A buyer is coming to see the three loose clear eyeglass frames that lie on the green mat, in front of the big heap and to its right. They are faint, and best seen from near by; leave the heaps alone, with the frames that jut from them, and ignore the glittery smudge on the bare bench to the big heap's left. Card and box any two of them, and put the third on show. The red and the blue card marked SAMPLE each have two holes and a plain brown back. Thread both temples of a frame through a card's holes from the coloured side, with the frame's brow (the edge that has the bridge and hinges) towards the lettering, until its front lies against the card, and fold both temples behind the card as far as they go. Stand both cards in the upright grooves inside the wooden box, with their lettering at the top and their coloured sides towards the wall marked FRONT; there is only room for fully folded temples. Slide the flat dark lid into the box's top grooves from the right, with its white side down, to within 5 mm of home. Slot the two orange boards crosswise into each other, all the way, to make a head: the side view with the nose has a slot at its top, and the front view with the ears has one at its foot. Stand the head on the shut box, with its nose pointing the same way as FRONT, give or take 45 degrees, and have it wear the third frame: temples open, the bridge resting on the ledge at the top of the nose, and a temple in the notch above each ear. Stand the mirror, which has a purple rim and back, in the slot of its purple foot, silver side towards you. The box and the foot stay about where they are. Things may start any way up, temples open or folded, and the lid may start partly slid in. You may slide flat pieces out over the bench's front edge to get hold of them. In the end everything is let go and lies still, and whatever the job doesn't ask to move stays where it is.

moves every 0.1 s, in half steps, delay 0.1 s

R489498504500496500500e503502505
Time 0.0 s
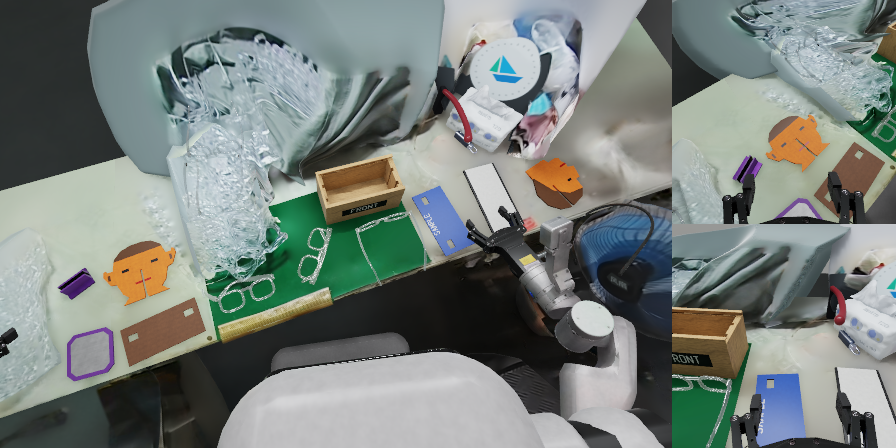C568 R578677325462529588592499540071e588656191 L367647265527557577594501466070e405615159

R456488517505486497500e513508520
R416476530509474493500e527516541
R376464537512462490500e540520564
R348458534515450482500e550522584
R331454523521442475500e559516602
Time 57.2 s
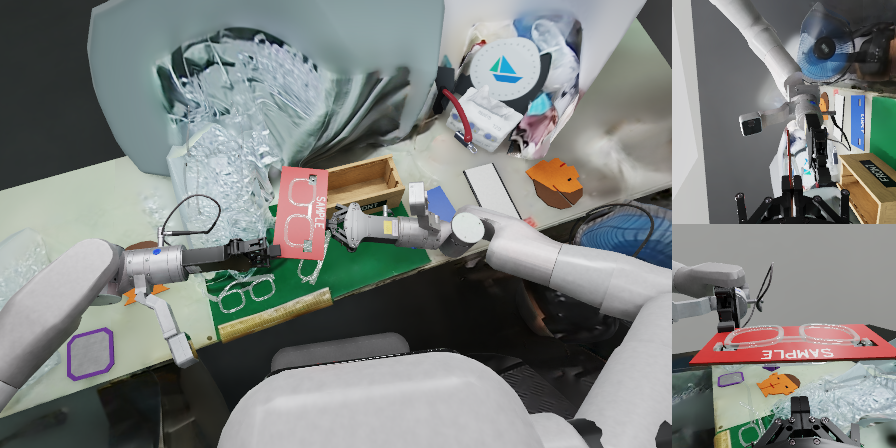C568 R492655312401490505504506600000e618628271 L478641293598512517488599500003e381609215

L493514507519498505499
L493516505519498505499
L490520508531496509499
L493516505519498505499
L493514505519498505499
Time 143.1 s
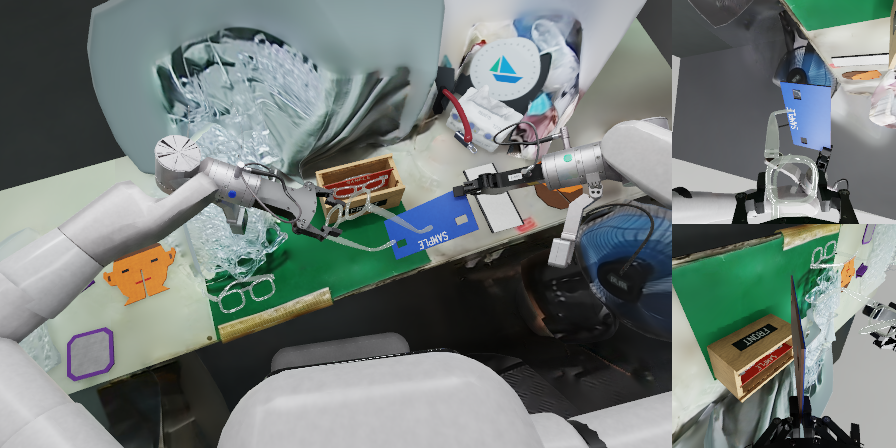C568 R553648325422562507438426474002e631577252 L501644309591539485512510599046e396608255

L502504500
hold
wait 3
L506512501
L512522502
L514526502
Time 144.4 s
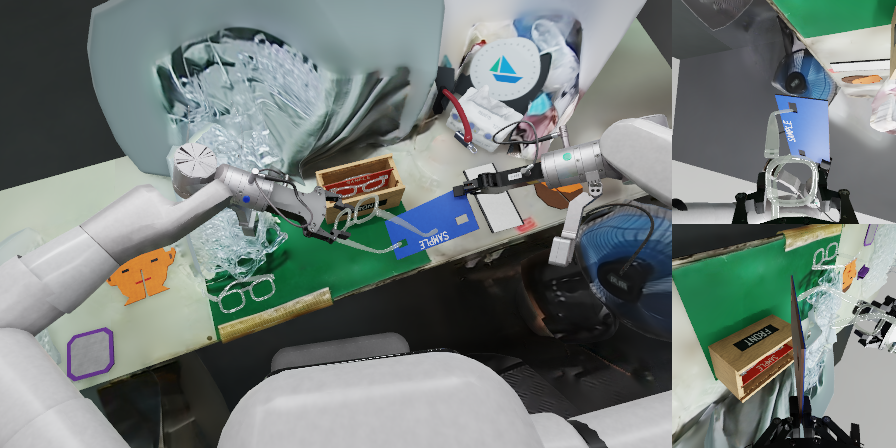C568 R553648325423563507438426474002e631576253 L506651311591539485512510599046e399610259

L515506507
L520502514
L519500509
L517494507
L521488508
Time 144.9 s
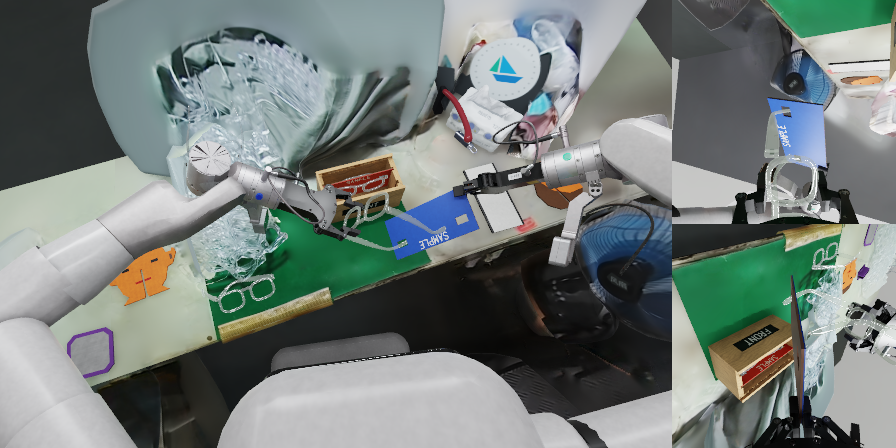C568 R553648325423563507438426474002e631576253 L510652313591539485512510599046e402611262

L517488507
L517486507
L521484510
L517486507
L516496503504496503490
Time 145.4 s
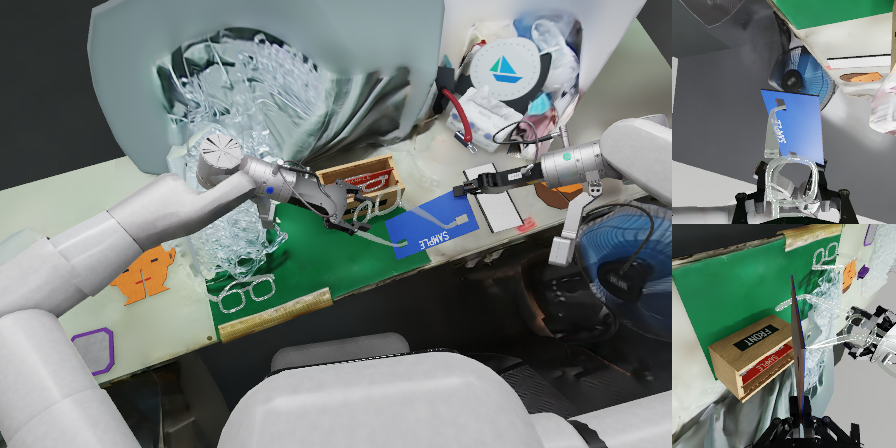C568 R553648325423563507438426474002e631576253 L515650314591539485512510599046e404610264

L518506501505490505490
L520504491505486507490
L515502486507480509490
L513498482507478509490
L514498480507478509490
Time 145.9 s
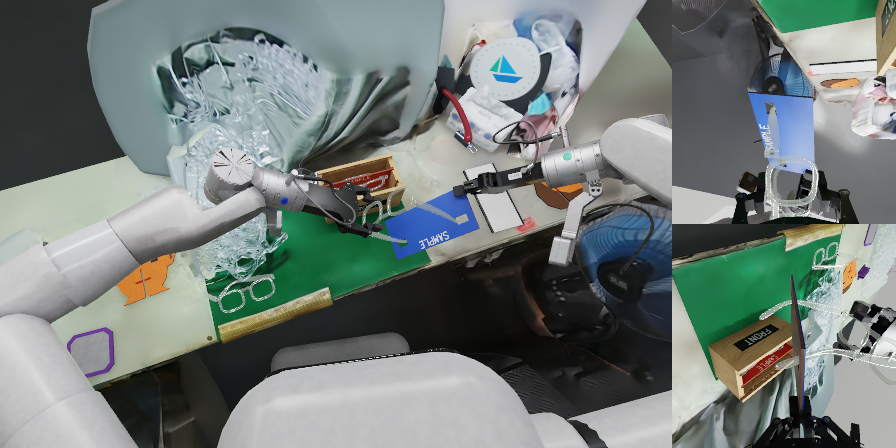C568 R553648325423563507438426474002e631576253 L519651313589546501496505600046e402609262

L513500482507480509490
L513498482507480509490
L515498482510480510490
L515500482513482508490
L517502483513482508490
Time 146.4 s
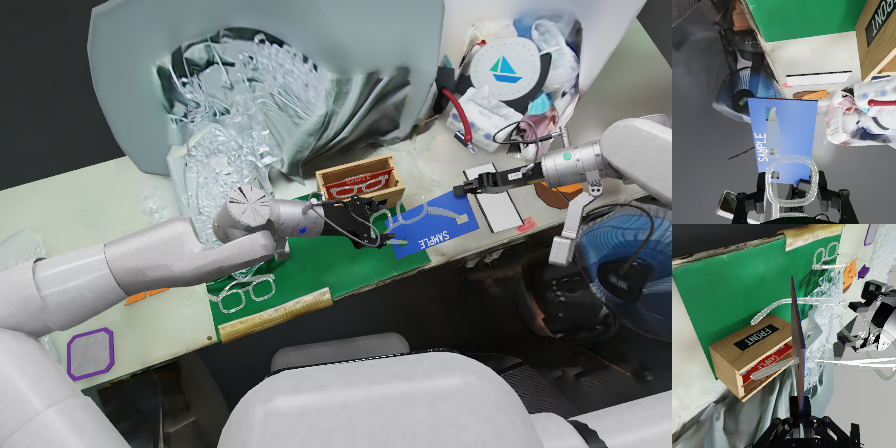C568 R553648325423563507438426474002e631576253 L523652310582552522476496597046e400607260

L517504485512482510490
L522506490506490511490
L527510499500496512490
L520506503501500508490
L517506505499502506490
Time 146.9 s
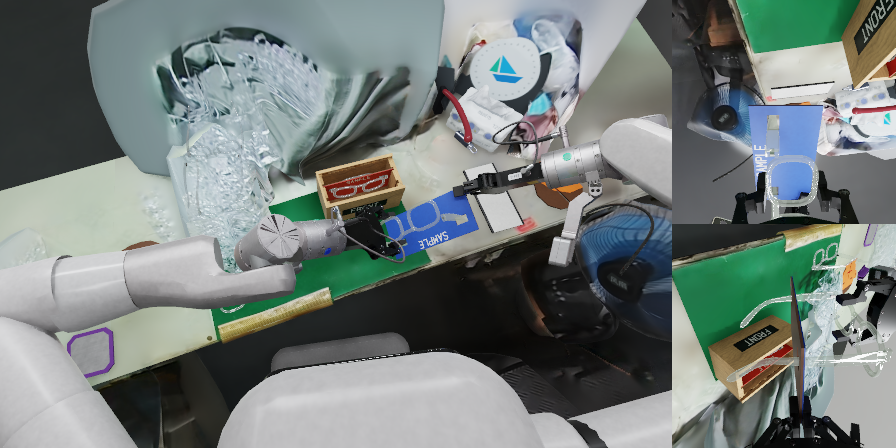C568 R553648325423563507438426474002e631576253 L528655309575558531468490594046e404607264

L515512507497500506490
L519512507497502506490
L515512507
L510508504
L510508502
